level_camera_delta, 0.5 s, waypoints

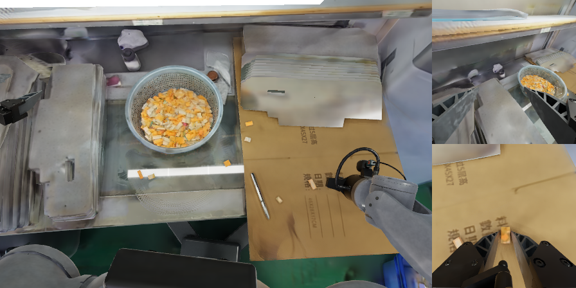R 354 807 165, 8 94 34, 98 -1 -21, 20. L -398 531 306, 38 57 73, 89 0 -46, 83. Camera 824, 0 94 33, 100 0 0

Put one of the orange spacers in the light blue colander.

R499479495499499501488
